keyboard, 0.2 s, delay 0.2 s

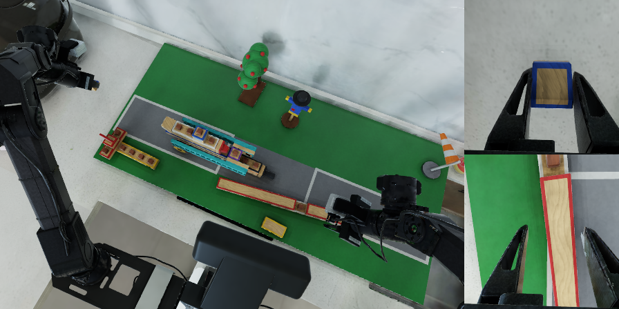R 257 648 32, -37 91 17, 41 0 91, 49. L -446 679 440, 11 92 36, 96 0 -28, 31. Camera 740, 0 96 29, 100 0 0

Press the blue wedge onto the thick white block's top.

R> d5 r8 s5 e5 L> d24 r16 s3 e4 x31
